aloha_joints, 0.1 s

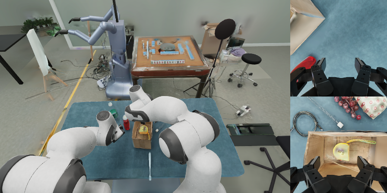R joints 19 13 9 -118 -13 129 82, 522 -8 180, 4 -14 -99, -100 3 -4, 78. L joints 2 -18 -13 -164 -8 156 86, 387 188 148, 16 -2 -99, -70 70 -13, 60. Camera -117 -55 1086, 69 4 -72, 2 -100 -3
[0.043, -0.308, -0.235, -2.860, -0.141, 2.720, 1.499, 0.71, 0.329, 0.224, 0.155, -2.064, -0.222, 2.246, 1.437, 0.92]

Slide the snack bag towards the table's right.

[0.079, -0.299, -0.261, -2.786, -0.130, 2.624, 1.378, 0.70, 0.298, 0.143, 0.168, -2.078, -0.131, 2.169, 1.295, 0.92]
